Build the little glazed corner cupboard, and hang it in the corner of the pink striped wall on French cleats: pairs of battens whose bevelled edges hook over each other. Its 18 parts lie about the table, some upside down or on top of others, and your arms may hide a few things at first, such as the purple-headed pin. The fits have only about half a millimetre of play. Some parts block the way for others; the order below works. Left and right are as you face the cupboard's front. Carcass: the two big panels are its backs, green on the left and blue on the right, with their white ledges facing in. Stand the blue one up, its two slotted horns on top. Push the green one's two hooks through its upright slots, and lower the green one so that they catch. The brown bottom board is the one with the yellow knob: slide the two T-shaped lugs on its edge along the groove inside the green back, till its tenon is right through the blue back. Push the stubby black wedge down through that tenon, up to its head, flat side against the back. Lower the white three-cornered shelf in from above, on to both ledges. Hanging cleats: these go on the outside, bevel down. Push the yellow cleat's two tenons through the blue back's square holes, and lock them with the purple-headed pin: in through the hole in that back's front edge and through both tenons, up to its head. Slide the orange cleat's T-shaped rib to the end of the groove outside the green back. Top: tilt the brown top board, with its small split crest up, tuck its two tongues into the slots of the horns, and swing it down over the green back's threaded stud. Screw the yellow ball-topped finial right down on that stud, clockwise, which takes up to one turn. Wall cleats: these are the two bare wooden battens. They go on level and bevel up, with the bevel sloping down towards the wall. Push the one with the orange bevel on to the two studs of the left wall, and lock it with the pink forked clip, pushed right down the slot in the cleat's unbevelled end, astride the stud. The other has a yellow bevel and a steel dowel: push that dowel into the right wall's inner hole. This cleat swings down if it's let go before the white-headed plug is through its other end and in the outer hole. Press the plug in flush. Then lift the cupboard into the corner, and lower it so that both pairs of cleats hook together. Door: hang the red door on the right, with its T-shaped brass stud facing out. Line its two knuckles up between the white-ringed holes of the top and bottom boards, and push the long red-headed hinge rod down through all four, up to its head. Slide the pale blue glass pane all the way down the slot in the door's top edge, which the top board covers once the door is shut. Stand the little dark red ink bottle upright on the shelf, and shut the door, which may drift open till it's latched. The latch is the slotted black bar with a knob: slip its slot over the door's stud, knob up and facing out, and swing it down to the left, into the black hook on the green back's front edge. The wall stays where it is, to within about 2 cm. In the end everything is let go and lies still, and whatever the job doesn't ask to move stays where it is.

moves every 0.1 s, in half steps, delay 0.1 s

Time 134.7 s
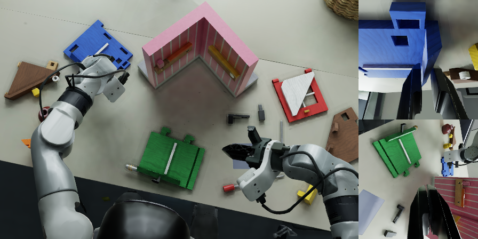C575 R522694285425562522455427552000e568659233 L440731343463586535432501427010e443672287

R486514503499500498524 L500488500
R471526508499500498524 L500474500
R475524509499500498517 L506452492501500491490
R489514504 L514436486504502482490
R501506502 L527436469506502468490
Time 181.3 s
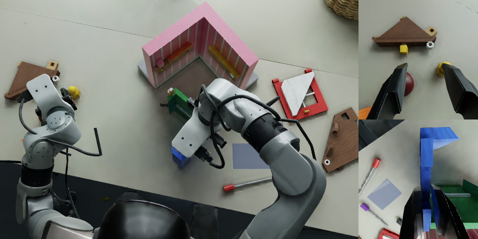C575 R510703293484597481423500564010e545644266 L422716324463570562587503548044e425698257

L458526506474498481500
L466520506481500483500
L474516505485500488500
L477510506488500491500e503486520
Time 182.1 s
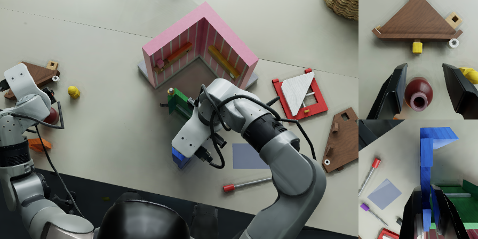C575 R510703293484597481423500564010e545644266 L413722325476585547588499548044e422691264

L479502505495500498500
L486504503
L491498503
L497496503
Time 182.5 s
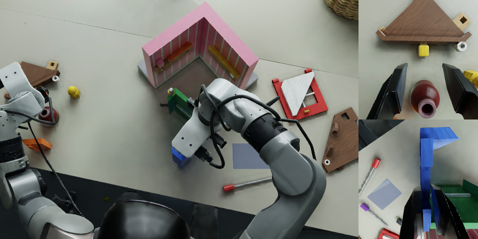C575 R510703293484597481423500564010e545644266 L411723325477587544587498549044e421689265

L497492503
L497492503
L497492503
L497494503
L499496503
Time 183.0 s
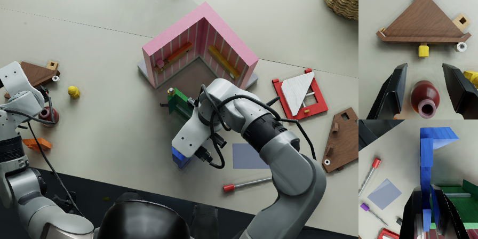C575 R510703293484597481423500564010e545644266 L411723325477587545588498548044e421689265

hold
hold
hold
L494514506
L491526512
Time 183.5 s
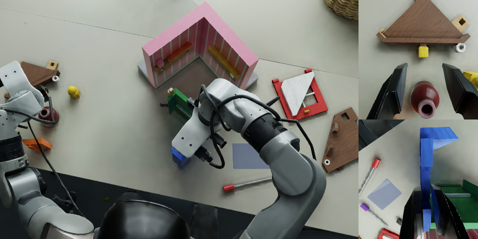C575 R510703293484597481423500564010e545644266 L411723326477586545588499548044e421689265

L489528512
L489524510
L491520510
L492518507
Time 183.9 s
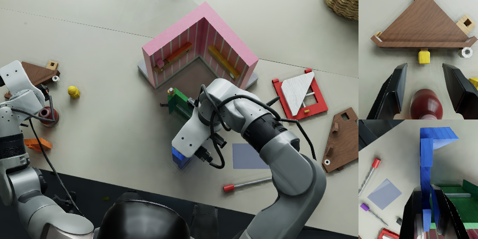C575 R510703293484597481423500564010e545644266 L410727328477586545588499548044e422688266

L494516506
L494516506
L495512504
L494512506
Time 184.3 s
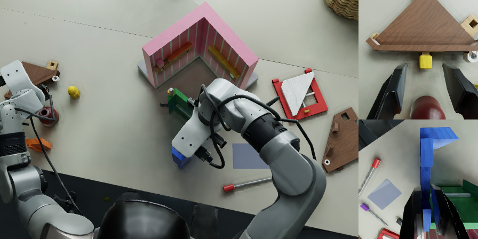C575 R510703293483597481423500564010e545644266 L409730329477587544588499548044e422688267

L494512508
L495510504
L496506501
hold
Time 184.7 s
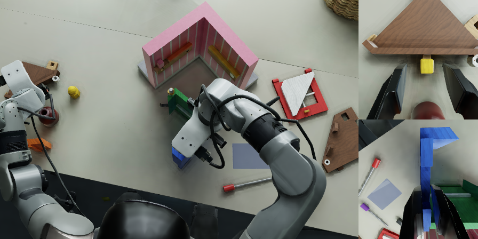C575 R510703293483597481423500564010e545644266 L408731330477587544588499548044e422687268

hold
hold
L498500501500498500460
L500500500500498500460
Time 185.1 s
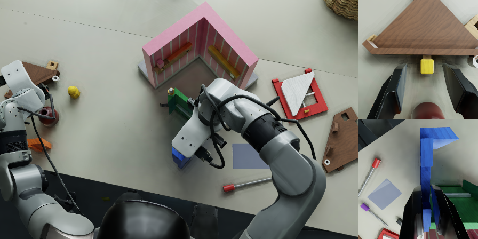C575 R510703293483597481423500564010e545644266 L408731330477587544588499548031e422687268

L500500500500498500469
L502500499500500500484
L502500499499500498484
L502500499499500498484
